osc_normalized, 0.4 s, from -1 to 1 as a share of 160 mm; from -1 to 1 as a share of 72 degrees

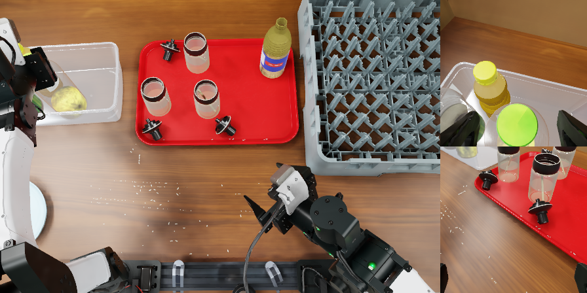R 179 -75 150, 65 63 -43, 70 -72 1, 94. L 410 396 254, 79 28 -55, 33 -94 1, 60. Camera 18 5 889, 31 1 -95, -1 -100 -2

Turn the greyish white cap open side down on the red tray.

[0.000, 0.000, 0.000, 0.000, 0.000, 0.000, -1.00, -0.427, 0.052, 0.077, -0.035, -0.001, 0.201, -0.53]
